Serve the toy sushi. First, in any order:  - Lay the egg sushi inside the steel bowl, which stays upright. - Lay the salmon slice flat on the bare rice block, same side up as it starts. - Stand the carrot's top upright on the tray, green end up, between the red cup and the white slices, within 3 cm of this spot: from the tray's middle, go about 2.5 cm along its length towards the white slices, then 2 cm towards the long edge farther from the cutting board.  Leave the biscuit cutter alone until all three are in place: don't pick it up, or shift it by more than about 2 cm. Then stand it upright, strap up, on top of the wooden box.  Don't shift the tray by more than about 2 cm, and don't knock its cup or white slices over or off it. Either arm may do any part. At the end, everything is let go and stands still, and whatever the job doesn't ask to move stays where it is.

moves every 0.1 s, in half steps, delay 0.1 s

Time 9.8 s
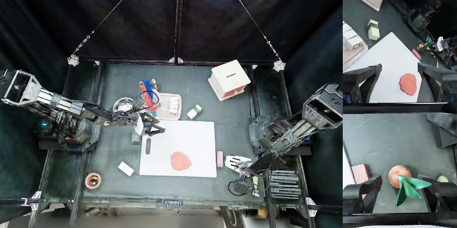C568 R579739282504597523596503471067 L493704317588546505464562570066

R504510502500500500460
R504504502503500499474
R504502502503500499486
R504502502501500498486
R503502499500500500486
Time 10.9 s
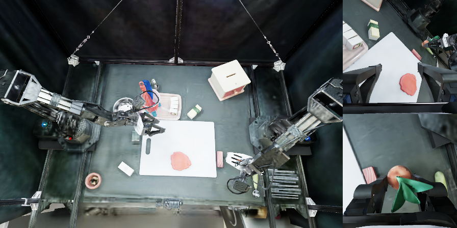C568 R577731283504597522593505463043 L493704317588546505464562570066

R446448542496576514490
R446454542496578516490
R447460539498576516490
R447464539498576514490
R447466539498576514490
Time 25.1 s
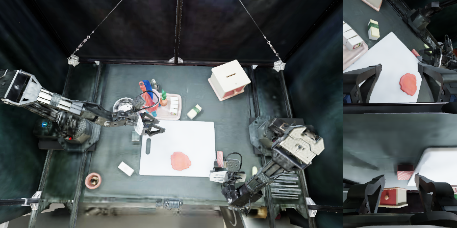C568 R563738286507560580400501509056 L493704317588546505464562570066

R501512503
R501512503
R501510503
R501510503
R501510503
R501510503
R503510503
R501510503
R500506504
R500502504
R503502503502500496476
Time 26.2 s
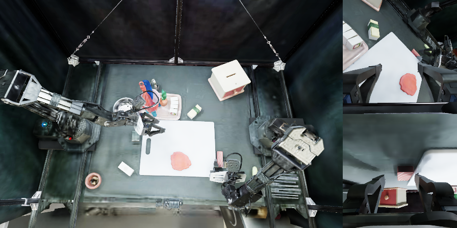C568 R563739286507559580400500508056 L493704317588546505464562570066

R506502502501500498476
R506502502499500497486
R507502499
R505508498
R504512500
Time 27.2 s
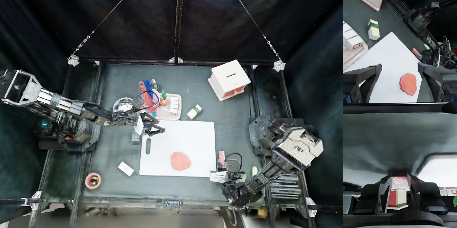C568 R564740287507559580400500508028 L493704317588546505464562570066

R504508502502502496483
R503510503502500496483
R501478498499500497490
R499448493496500498490
R480420492495504502490
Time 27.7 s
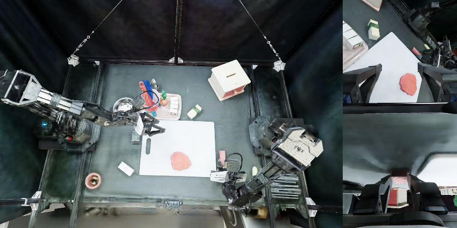C568 R564739287507558581400501508028 L493704317588546505464562570066

R459410489491508507490
R412424487487508505490
R372442490483508504490
R342458490477494503490
R328468491473480502490
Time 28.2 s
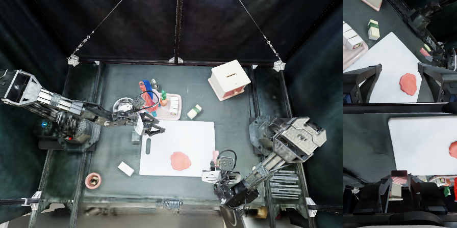C568 R549723284508565575400501510028 L493704317588546505464562570066

R323474489475458503490
R317476487476446505490
R318478485484434508490
R319480487487430510490
R320482486495426511490
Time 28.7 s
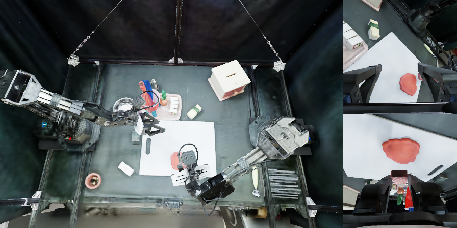C568 R515719281485576563403500477028 L493704317588546505464562570066

R321482488503426514490
R317482487510428517490
R316482490514432519490
R324484492516444520490
R333486495517458522490
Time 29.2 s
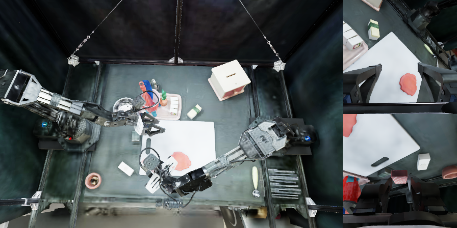C568 R473718277446571545435498424028 L493704317588546505464562570066

R367490497515476521490
R394494499510488517490
R424500501508492512490
R442508504505494509490
R464520509501498507490
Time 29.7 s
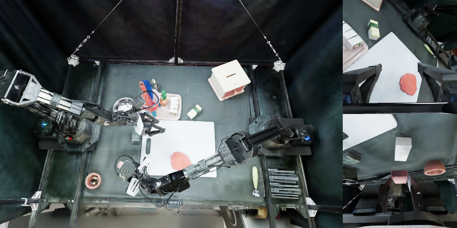C568 R450723275433562542448502414028 L493704317588546505464562570066

R479528509500498504490
R485510509
R486492507
R487486510500500506490
R489484511
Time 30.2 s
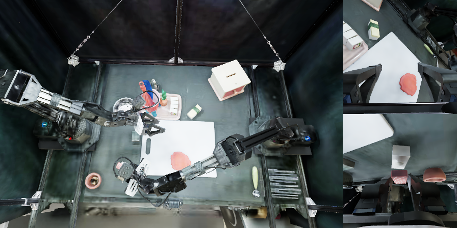C568 R448729275433561542450503414028 L493704317588546505464562570066

R488482508
R490482509
R489482511
R488482508
R488480508
R488482508
R488480508
R488482508
R488480508
R488480508
R488482508
R488482508
R488478508
R488480508
R488480508
R490480509
R488478508
R488478508
R488478508
R488478508
R488478508
R488478508
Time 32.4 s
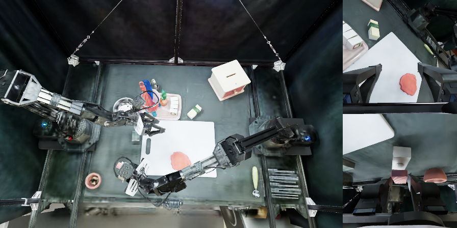C568 R448729276433561542449504414028 L493704317588546505464562570066

R492482503
R495488502
R498488499
R498490499
R499490497
R496504505497502503490
R492516510495502507490
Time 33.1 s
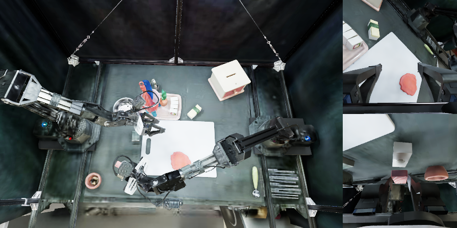C568 R447728276432560542449502414028 L493704317588546505464562570066

R496536509497502503490
R501552507501500498490
R507552505
R506546500
R508538501
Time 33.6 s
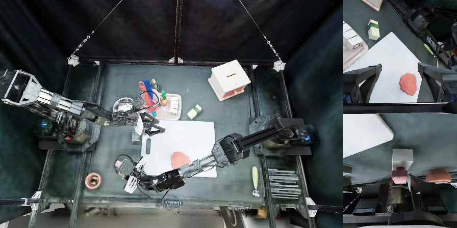C568 R446733278430559541449499414028 L493704317588546505464562570066

R508536501502500494490
R510536502502500494490
R510540502501500492490
R513544501501500492490
R514550504501502492490
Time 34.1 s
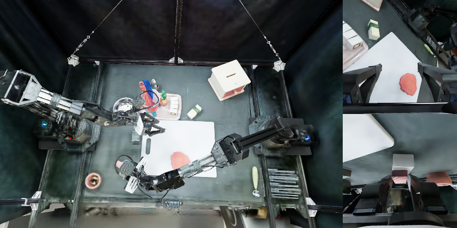C568 R446735278430558541449499414028 L493704317588546505464562570066

R514550502501502492490
R514550502499502491490
R514548502499502491490
R514550502500502489490
R514550502499502491490
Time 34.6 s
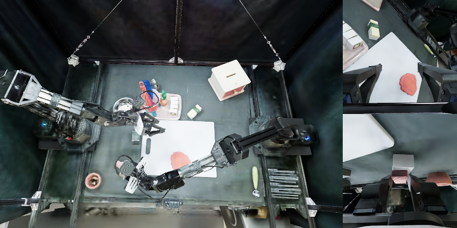C568 R446735278430558542449500414028 L493704317588546505464562570066

R514548502499502491490
R514548502500500489490
R516548502500502489490
R507520494499500497515
R499494487497498501515
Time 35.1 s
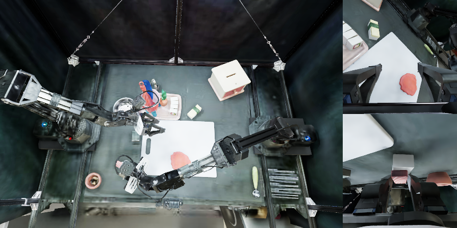C568 R445735278430558542449500414029 L493704317588546505464562570066

R499494487499498502512
R500496489
R511460485498498504500 L522506514498498506500
R519418475498498506500 L544510529496494509500
R541380465499496502500 L571512549493494521500
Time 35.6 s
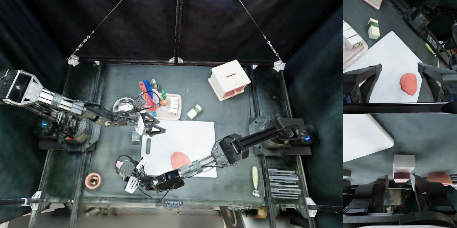C568 R446734278430558541449499414041 L495705318587548504463561570066

R557356457501496498500 L584512559491496531500
R575350455501496483500 L576506547490502530500
R556398469500498485500 L556500538494500526500
R559390473497498481500 L556500538498502532500
R577382487496490464500 L561502545503506540500
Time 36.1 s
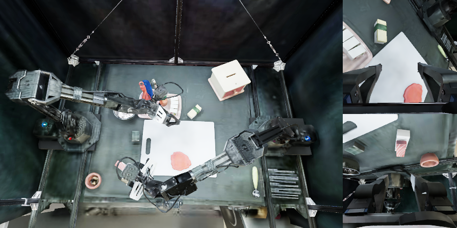C568 R457710272434563541450505413041 L509709327575566501449557565066

R599366496493484449500 L566500556503504545500
R611392509491468444526 L561500551503502545500
R614428523490456442526 L559498546504502543500
R610462552486452446515 L556496543507500540500
R611490566485450448500 L552496541508498538500
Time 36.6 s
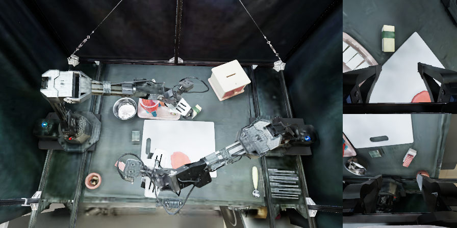C568 R475691272453583529473518405065 L521713335550586500437537568066

R610502569481456457500 L549496538510496534500
R609510567478462465500 L547498537511494531500
R599506554480472474500 L543502533511492526500
R591502547482480482500 L540506530510492524500
R574498531486488486500 L534512523508492518500
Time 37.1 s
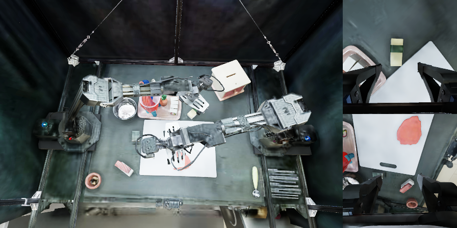C568 R499690288476597506511509401067 L531718344521597508428510568066

R560492518490492492500 L527522513506492516500
R536496508494496493500 L517526507505494509500
R520504498496498494500 L508528501
R510506496 L508506497
R509508495 L507490494
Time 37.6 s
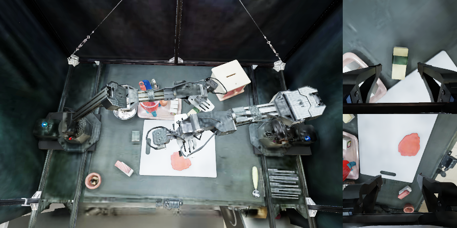C568 R507688292479598500516504401067 L534728348509599512425499566066

R506508496 L504484495
R506508496 L503482493
R508508497 L502482494
R508506497 L502482494
R506508496 L503480493
R506506496 L502482494
R506506496 L502482494
R506506496 L502482494
R506506496 L501482492
R506506496 L502482494
R506506496 L502482494
R507506494 L502480494
R506506496 L502480494
R506506496 L502480494
R506506496 L502480494
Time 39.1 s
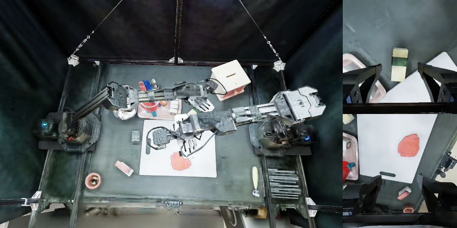C568 R508688292480598500516503401067 L535730348510599512425499566066

R503504499 L502480494
L503478493
L504478495
L505478493
R502502496 L503478493
R503502499 L505478493
L503478493
L505478493
L504478495
L505478493
L506486492500498494500
L505494489501498492500
L502516490501498492500
